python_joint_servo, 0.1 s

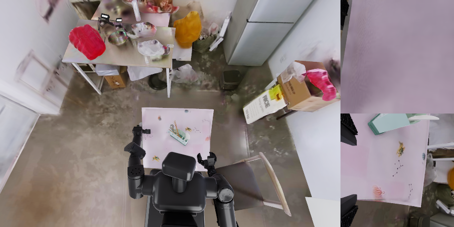R joints 58 -10 -4 -144 -5 25 2, 264 -242 605, 81 9 -59, 14 -99 4, 82. L joints -44 19 -44 -15 -48 5 -35, 495 438 371, 24 23 -94, -96 -6 -26, 82. Camera 30 36 1889, 43 3 -90, 4 -100 -1
right.servo_j([1.020, -0.172, -0.078, -2.505, -0.091, 0.445, 0.041])
right.gripper.move(0.082)
left.servo_j([-0.768, 0.338, -0.769, -0.265, -0.830, 0.089, -0.617])
left.gripper.move(0.082)

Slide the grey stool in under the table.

left.servo_j([-0.765, 0.326, -0.770, -0.274, -0.817, 0.072, -0.618])
